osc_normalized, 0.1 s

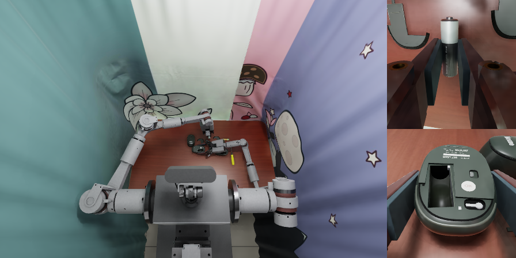R 408 -40 24, 0 91 -40, 100 0 0, 57. L 509 -116 53, 0 -15 -99, -1 99 -15, 13. Camera -102 -19 1346, 46 1 -89, 0 -100 -1

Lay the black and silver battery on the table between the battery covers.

[0.000, 0.000, 0.000, 0.000, 0.000, 0.000, 0.57, 0.009, 0.001, -0.029, -0.001, -0.007, 0.001, 1.00]
